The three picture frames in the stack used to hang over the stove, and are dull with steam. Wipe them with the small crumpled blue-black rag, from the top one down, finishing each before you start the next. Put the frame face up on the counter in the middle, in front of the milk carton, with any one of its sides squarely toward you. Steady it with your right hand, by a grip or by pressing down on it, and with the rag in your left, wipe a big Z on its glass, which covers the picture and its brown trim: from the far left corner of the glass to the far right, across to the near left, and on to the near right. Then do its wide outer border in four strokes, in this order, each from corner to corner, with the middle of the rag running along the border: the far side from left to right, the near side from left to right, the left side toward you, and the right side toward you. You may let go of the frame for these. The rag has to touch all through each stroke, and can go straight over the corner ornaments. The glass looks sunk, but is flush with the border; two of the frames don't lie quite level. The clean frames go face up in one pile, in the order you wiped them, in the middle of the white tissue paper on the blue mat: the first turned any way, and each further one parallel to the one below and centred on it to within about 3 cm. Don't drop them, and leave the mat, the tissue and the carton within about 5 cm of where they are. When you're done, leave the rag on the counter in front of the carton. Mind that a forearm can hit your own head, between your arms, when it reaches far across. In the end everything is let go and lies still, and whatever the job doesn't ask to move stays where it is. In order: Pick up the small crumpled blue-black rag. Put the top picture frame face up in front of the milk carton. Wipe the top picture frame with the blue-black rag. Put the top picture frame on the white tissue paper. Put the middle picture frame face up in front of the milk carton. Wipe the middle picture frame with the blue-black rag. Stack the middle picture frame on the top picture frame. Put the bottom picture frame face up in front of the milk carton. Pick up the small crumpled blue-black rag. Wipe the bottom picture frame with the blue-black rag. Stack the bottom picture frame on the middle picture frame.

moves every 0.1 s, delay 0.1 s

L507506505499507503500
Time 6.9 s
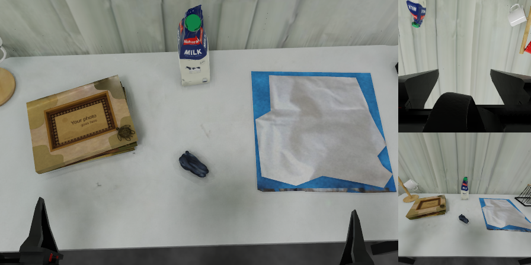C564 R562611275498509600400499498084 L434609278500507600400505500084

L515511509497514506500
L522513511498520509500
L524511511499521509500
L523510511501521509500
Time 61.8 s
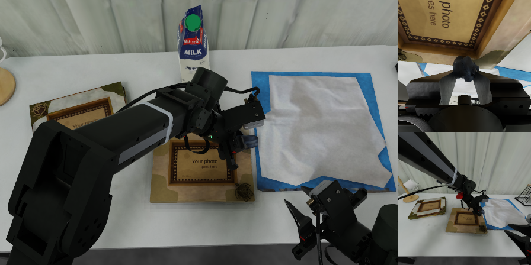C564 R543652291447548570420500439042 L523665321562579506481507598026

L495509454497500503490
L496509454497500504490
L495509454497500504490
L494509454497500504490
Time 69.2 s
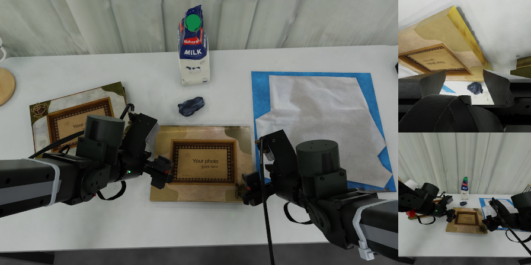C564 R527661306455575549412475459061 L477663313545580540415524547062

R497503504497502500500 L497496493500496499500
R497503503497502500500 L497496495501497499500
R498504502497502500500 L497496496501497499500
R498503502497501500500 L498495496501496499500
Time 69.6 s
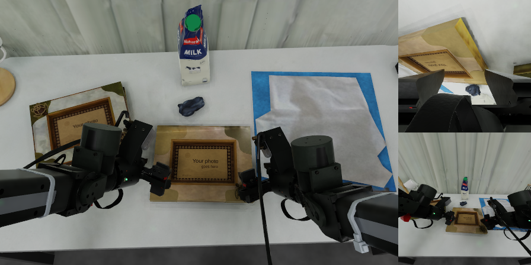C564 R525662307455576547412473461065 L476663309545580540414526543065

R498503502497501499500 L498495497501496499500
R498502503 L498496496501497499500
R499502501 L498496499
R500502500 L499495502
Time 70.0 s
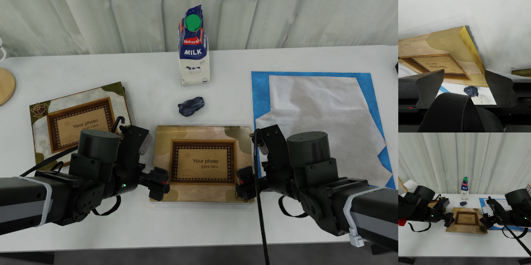C564 R525662308456577546412472462065 L475663306544580541413527540065

R500502500 L500495503
L500495503
L500495503
L500496503
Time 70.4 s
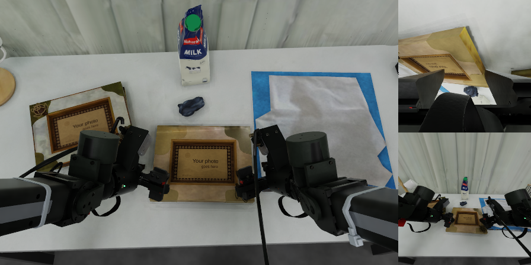C564 R525663308456577546412472462065 L475663307544580541413527540065

L500497502
hold
hold
hold
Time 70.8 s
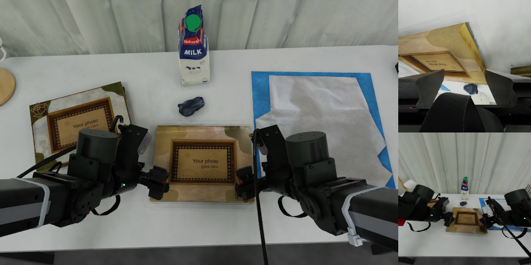C564 R525663308457578546411472463065 L475662307544579542412527540065

hold
R501508501 L500508502
R501517501 L500516503501500498500
R501519501 L500520502
R500515502 L502517501
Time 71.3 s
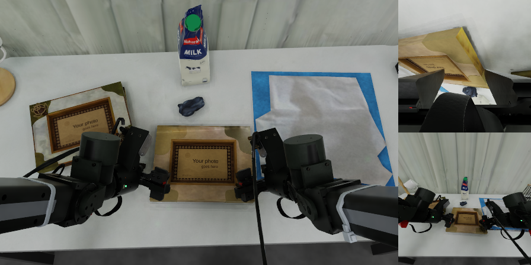C564 R525667308457578545411472463065 L475666308544579543412527540065

R497509502 L505510501
R494505501 L508506499
R493504499500500500500 L508504498499500500500
R494506497498501499500 L507505498
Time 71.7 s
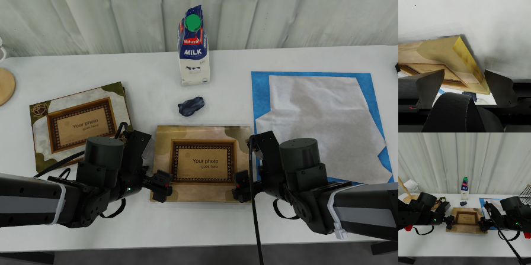C564 R523670309456577546412472462065 L477669308545578543413528540065

R497508495497501498500 L503507497498499502500
R499509493497501497500 L501508496498499502500
R496508492497499499500 L505506494497501501500
R491506491497497501500 L509504493497503499500
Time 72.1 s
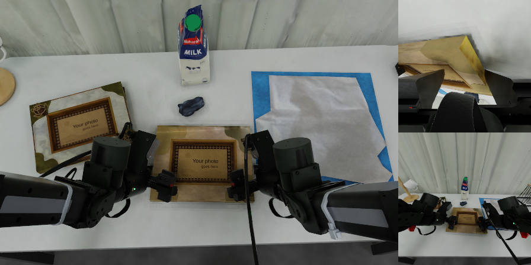C564 R521670309457577547411472463065 L478669308545578544413528540065

R485502490497494504500 L514501491497506496500
R481498489497492507500 L520497489498508493500
R475494488498490510500 L527492488498511489500
R467489488499487513500 L534488486498514486500
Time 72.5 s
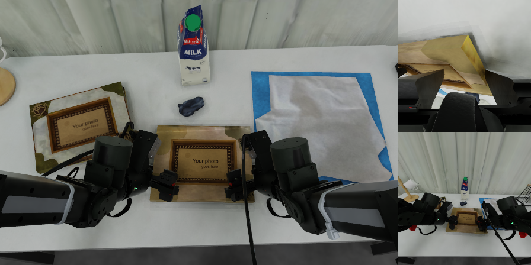C564 R520670309456577546412471463066 L479669308544578544412528540066

R467480490500487513500 L535478488500514485500
R466470492502487514500 L536469490501515485500
R466465492502487514500 L536464490501514485500
R466463493502487513500 L535463490501514486500
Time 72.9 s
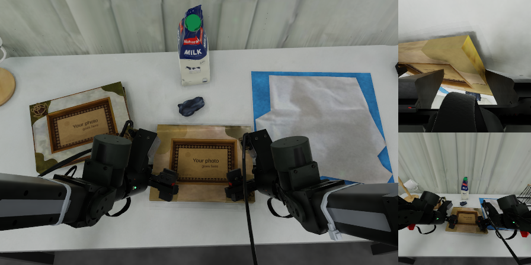C564 R520667309455577546412471463066 L479665309545578544413528540067

R466472492502486513500 L535472489500514486500
R466479492501486513500 L535480488500514486500
R466483492502486513500 L535484488500514486500
R466483492502486513500 L535484488500514486500
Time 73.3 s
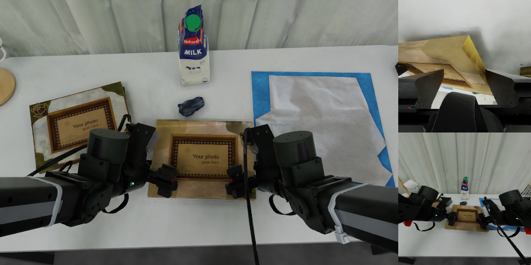C564 R520664309456577546412471463067 L479663309545578544413528540067

R466482492502486513500 L535483488500514486500
R466482492502486513500 L535484488500514486500
R466483492502487513500 L535484488500514486500
R466482493502487513500 L535483489500514486500
R466482493502487513500 L535483489500514486500
R480483497502487513500 L549483492501515486500
R493483501502487513500 L562482495501517485500
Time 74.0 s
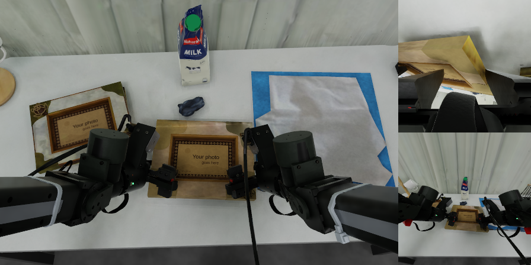C564 R521664309456577545412470464067 L480663309546578543413528541067

R501483504502486513500 L569481497502519485500
R500483504502485513500 L567482496502520485500
R499485503502485513500 L566483494502521486500
R499486502501485513500 L566484492502522486500
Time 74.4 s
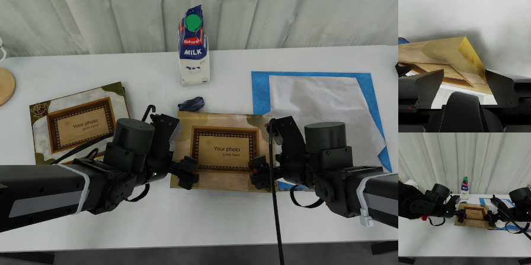C564 R535663314456578545411470465067 L493661314551575542417529548067

R500486503501486513500 L566483491502522485500
R500486503501486513500 L567483490502522485500
R500487503502486513500 L566482489502523485500
R500487503502487513500 L566482489502523486500
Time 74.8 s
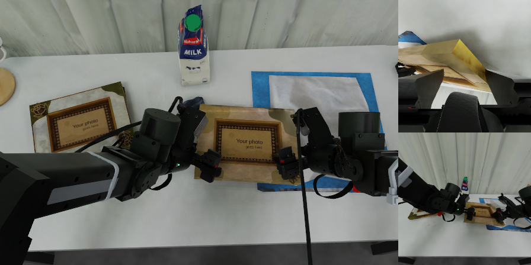C564 R548663318457579543411470465067 L506661318557572539423530557067

R500487504501487514500 L565482488502523486500
R500487505501488514500 L565482488502523486500
R499487505502488514500 L565482487502523486500
R499487505502489514500 L564482486502523487500
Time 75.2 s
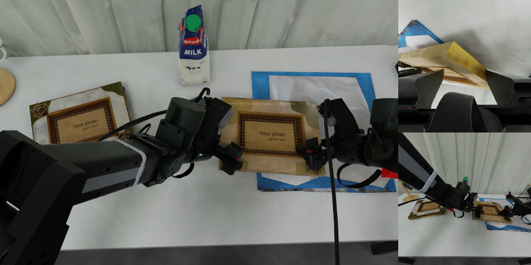C564 R560663322457580542411470465067 L517661322562570536429530564067

R499487505502489514500 L563482485502522487500
R499488506502489514500 L563482484501522487500
R498488507502490514500 L563482484501523487500
R498488507502490514500 L562482483501523487500
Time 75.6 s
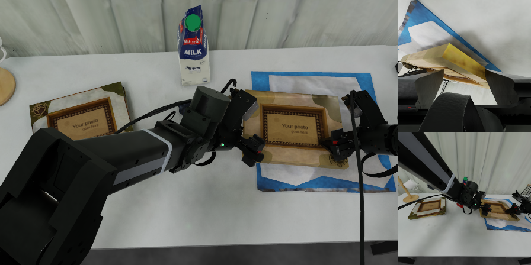C564 R575663327458581540411471465067 L531661327568566530438531572067

R497489508502490514500 L560483482501522487500
R496490507501491514500 L559485480501522487500
R490495506502491515500 L555490479500519488500
R486499505503492515500 L551494478500517489500
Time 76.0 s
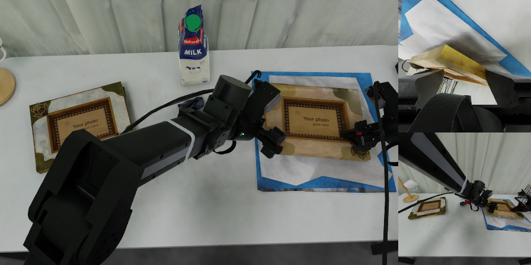C564 R587664330458582539411471465067 L542661331573563525446531578067

R476500502503492515500 L541494475499515490500
R468496501503492515500 L533491474499514490500
R464494502504492515500 L529489474499514490500
R464494501504492515500 L529490474499514490500
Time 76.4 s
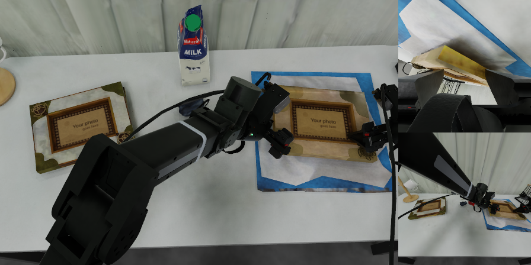C564 R590668330458583538411471466067 L545664331573564524447532578067

R464496500503492515500 L527493473499513491500
R464497498502492514500 L525496472498513492500
R465496497501493514500 L525498472497512492500
R465498496500493514500 L524500472497512493500
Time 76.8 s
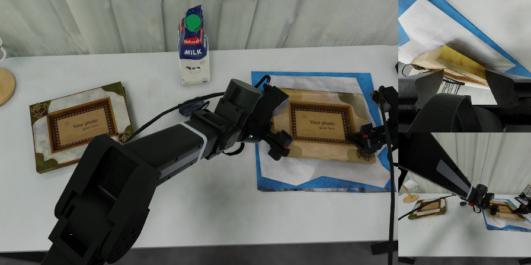C564 R590669330458583537411470465067 L545667330573564523446532578067

R474498498501495510500 L519498479498509495500
R484498500501497505500 L513497487499506496500
R497500501501498501500 L504501492499503499500
R507500501500500498500 L496504497499501501500
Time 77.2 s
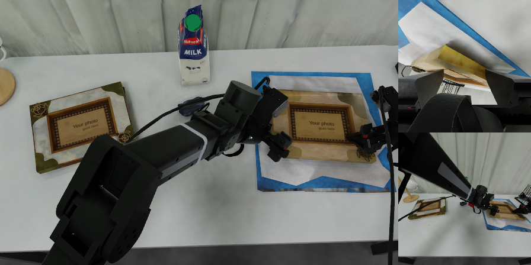C564 R590669330458582538411471465067 L545668330573565523446532578067

R508500500 L495505497
R511499499 L491501499
R511497497 L488497500
R507490497 L491490500
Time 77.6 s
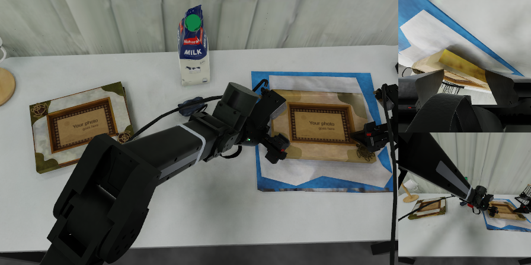C564 R592668331460583538411472465066 L543668329572566522446533578066

R503485498 L496484500
R500480499 L499480498
R501477500 L499481497
R500485499 L499490497
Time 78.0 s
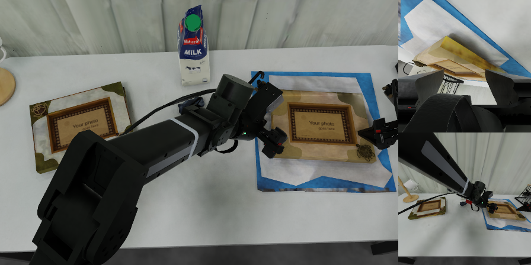C564 R595662331460584537410472465066 L541661330572565523446532578066

R499493498 L500498497
R499498498 L500503497
R499498499 L500503498
R499498499 L500503498
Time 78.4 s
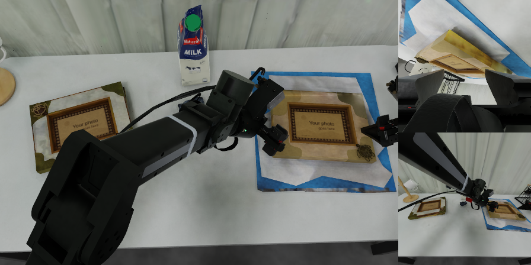C564 R595661331460584537410472465066 L541659330572565523446532578066

R499498499 L500502498
R499498500 L500502499
R499498500 L500502499
L499502500
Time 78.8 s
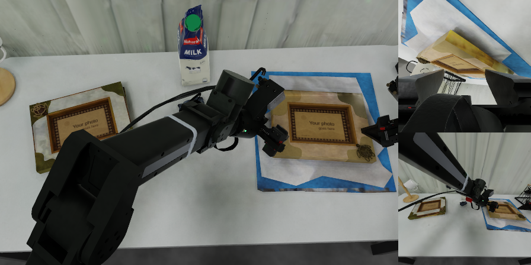C564 R595661330459583537411472465066 L541659329573565522447533578066

L499502500
hold
hold
hold
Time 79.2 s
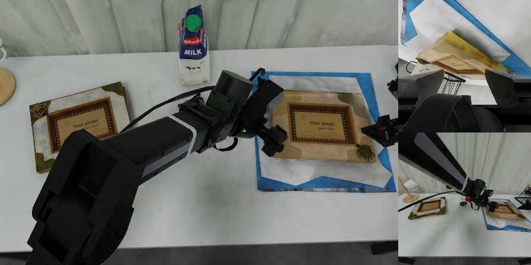C564 R594661331459583537411472465066 L541660330573565522447533578066

hold
R486500501501498500500 L486500499500497501500
R471500502502496501500 L472500499500494501500
R461499505503494501500 L464496502501492501500
R461499506503495502500 L463492508503491500500
R464499505503496502500 L464493507502492500500
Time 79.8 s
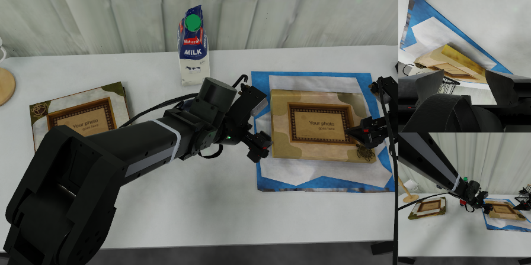C564 R582661331455582536414471457066 L528661328570567526441533574066

R464499505503496502500 L465495504502492501500
R463499505503496502500 L464495503501492501500
R463499506503496502500 L464494504502492501500
R463499505503496501500 L463494504502492501500
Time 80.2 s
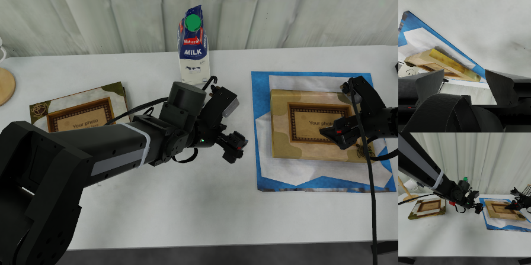C564 R568661331450579535418471451066 L515661327566568531435532568066

R463498505503496501500 L463495504502492501500
R463498505503496502500 L463495504502493501500
R464499506503496502500 L463495504502493501500
R464499505503496502500 L463494503502493501500
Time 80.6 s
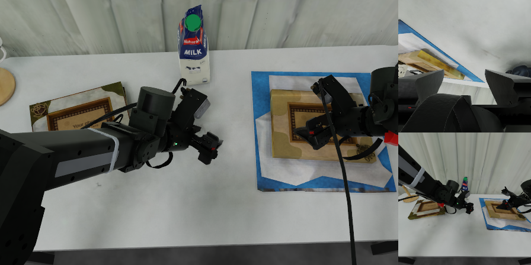C564 R553660332447577534422471444066 L501661326562569536428532562066

R463499505503496502500 L464495503502493501500
R462499505503496502500 L464495503502493501500
R463499505503496502500 L463495502502493502500
R463500505502496502500 L463495502502493502500
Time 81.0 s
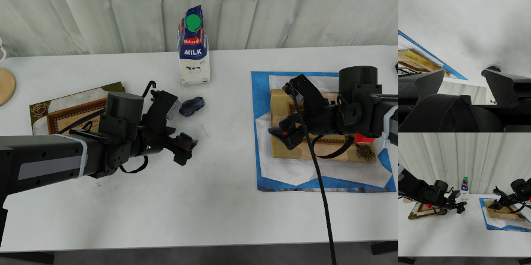C564 R541660333443575533426471439066 L489660326558570541423531556066

R463501504502496502500 L463495502502493502500
R463502504502496502500 L462496502502493502500
R463502505502496502500 L462496502501493501500
R463501506502496502500 L463496502501493501500
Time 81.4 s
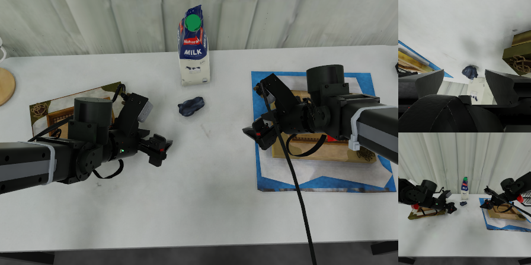C564 R524659334438573531432471432066 L473660325552571547417529548066

R463502505502496502500 L464495501501494501500
R462502505503496502500 L465496500502494501500
R463502505503496502500 L464496500501494501500
R463501505503496501500 L464496500501494501500
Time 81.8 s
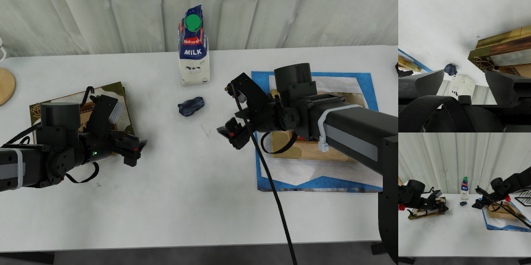C564 R512659334435570529437471428066 L460660325548572551414528542066

R463502505502496501500 L464495500501494501500
R463503505502496501500 L464497498501494502500
R464504505502497501500 L464497498500494502500
R464503505502497501500 L464497499500494501500
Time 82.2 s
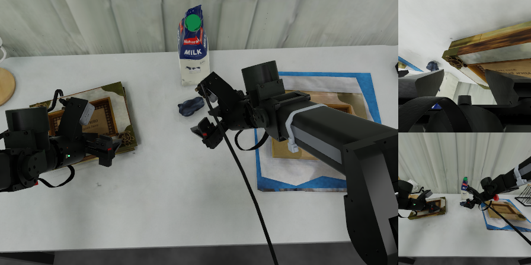C564 R495659335431568525444472422066 L445659325541573555409526533066

R464503506503497501500 L464497499500494501500
R464503506503496501500 L464497499501494501500
R464504505502496501500 L464496499501494501500
R464504504502497501500 L465496499501494501500
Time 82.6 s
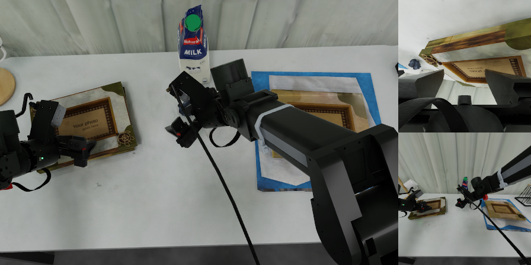C564 R483658336428565523450474418066 L432660324536573558407525526066

R464505503501497501500 L465496499500495501500
R478506503 L479496500500497501500
R482506503501499500500 L482497499501497501500
R481505504501499500500 L481498499500497501500
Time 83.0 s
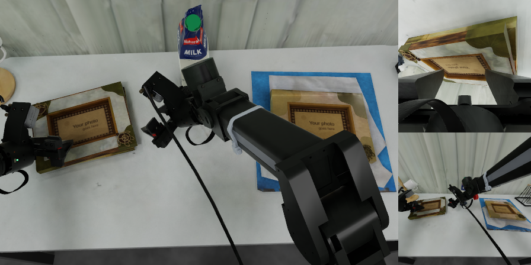C564 R470658336425563520455474414066 L421659323531574560405524520066

R479505504501499500500 L477497499500496501500
R485506500 L486497500
R490506501500500499500 L490499499
R491506503 L490499499500499500500
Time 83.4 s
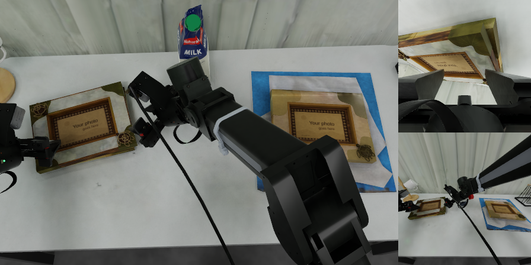C564 R463658336424562519459475412066 L414659323528574561404523516066

R491506504500500499500 L489499499500498500500
R491506502 L491499499
R492507501500500500500 L493498500501498500500
R493506501 L493499500
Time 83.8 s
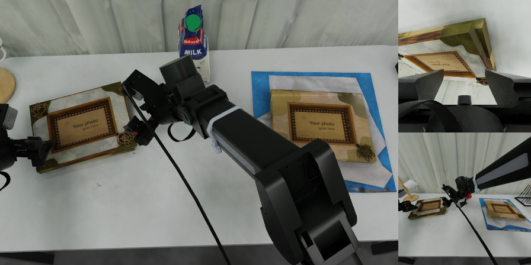C564 R460658337424562518459476412066 L410659323527574561404523514066

R492505502501500500500 L493498500
R491504502 L492498500500498500500
R495505502 L496498500
R498506501
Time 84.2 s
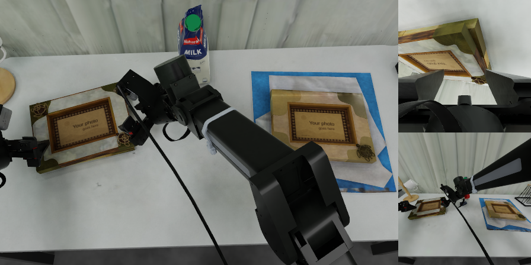C564 R457658337423561518461476411066 L408659323525574562403523512066

R500506501
R500506502
R500506502
R500506502
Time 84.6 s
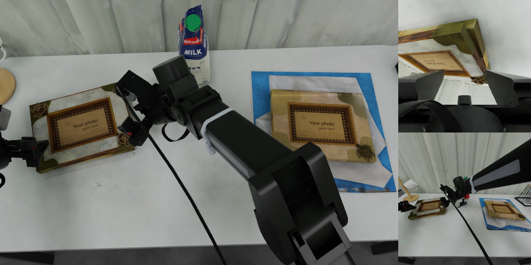C564 R457658337423561518461476411066 L408659323525574562403523512066

R500504501
hold
hold
hold
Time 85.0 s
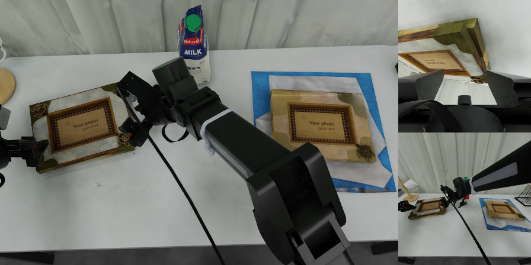C564 R457659338423562518460476412066 L408659323525574562403523512066

hold
R501509500 L500508500
R500517499 L500516500
R500521498 L500520500
R500519498 L501518501
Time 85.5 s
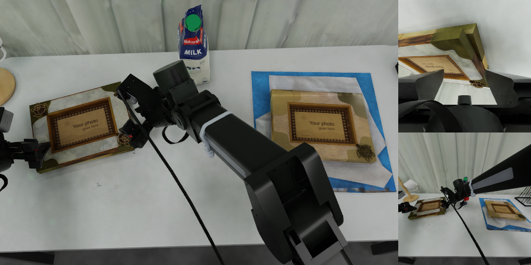C564 R457664337424562519459476412066 L408663322525575562403523511066

R496511499 L503511503
R494506499 L505507503
R493505497 L507505502
R494508496499500498500 L507506501499501501500
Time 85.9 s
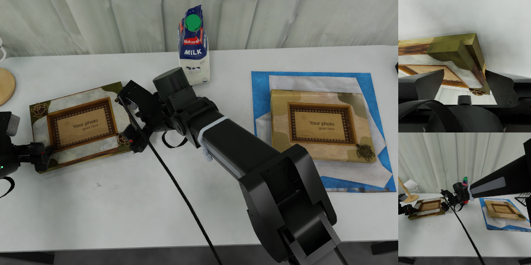C564 R456666337423561519460477412066 L409666323525574562403523511066

R497512495498501497500 L506507500
R500515494497501496500 L505508498497500501500
R496513490497499497500 L510507497498501499500
R492512487497497498500 L515506497498503498500
